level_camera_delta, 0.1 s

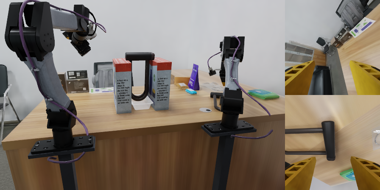R 529 269 1138, 3 100 0, 35 -1 94, 76. L -333 25 931, -46 33 82, 60 80 1, 76. Camera 372, 0 30 96, 100 0 0

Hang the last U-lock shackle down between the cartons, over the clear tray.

R499530493491497506501 L500500500500500500501
